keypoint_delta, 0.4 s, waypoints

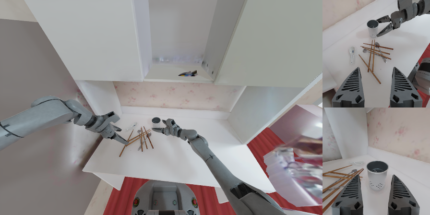R -35 631 538, -68 38 63, 68 0 73, 119. L -266 542 361, 32 91 25, 62 0 -79, 119. Base. Camera 699, -1 63 78, 100 1 0

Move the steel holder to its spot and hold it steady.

R473514527500500501500500500 L500500500 B500500500
